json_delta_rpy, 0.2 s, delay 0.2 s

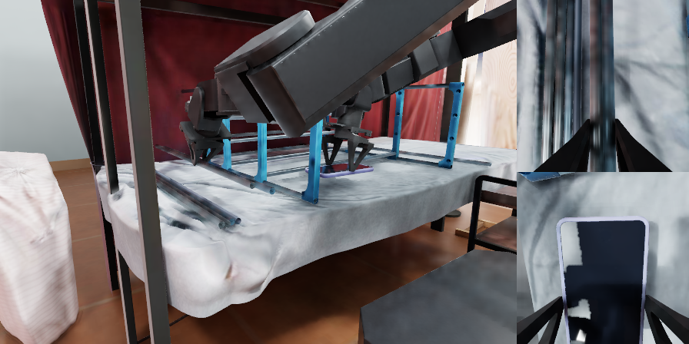R 348 152 57, -1 21 -98, 100 -8 -2, 81. L 506 458 75, 52 3 -85, 4 -100 -1, 23. Camera -186 717 210, 83 -51 -22, -52 -85 -1

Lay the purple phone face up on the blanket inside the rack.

{"right": {"position": {"x": 0.2, "y": -0.8, "z": -11.7}, "rotation": {"roll": -0.4, "pitch": -0.1, "yaw": 0.1}, "grip": 0.64}, "left": {"grip": 0.00}}
